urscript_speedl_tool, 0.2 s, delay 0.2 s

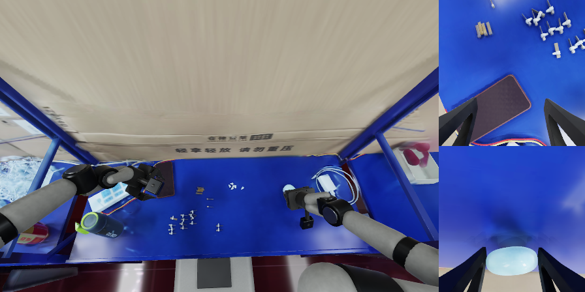R 303 778 236, -9 86 50, -98 1 -20, 49. L -212 675 224, 47 88 -2, -38 18 -91, 65. Camera 800, 1 86 51, 100 -1 0

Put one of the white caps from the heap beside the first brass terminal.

speedl(in_tool([-0.007, 0.008, 0.003, -0.06, -0.01, -0.02]), a=5) # right
rq_move(75) # right
speedl(in_tool([0.000, 0.000, 0.000, 0.00, 0.00, 0.00]), a=5) # left
rq_move(66) # left
